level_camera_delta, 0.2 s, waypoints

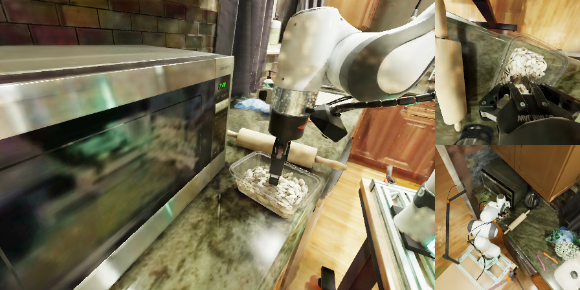R 161 297 421, 0 100 -1, -37 -1 -93, 34. Camera 567, 3 46 89, 100 -7 0

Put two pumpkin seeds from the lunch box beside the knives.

R502504503502499501466
